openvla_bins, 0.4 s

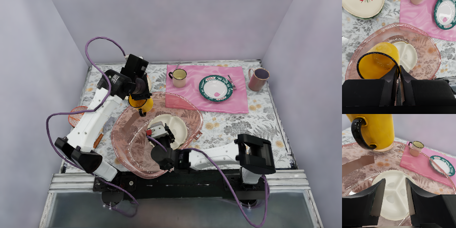R -45 55 844, -21 -81 54, 95 -31 -9, 41. L -101 -78 816, 17 -10 98, 97 -17 -18, 5. Camera 952, -3 -51 -86

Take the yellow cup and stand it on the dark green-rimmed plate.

105 128 125 135 130 129 117 131 129 127 127 128 127 0
